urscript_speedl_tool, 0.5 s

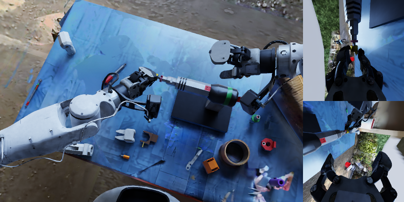R 164 577 286, -88 45 14, -44 -90 8, 120. L -3 705 309, 70 37 61, -12 91 -41, 21. Camera 857, 0 95 31, 100 0 0

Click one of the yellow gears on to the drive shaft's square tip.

speedl(in_tool([0.000, 0.000, 0.000, 0.00, 0.00, 0.00]), a=5) # right
rq_move(0) # right
speedl(in_tool([0.007, 0.000, 0.004, 0.00, 0.00, 0.00]), a=5) # left
rq_move(255) # left
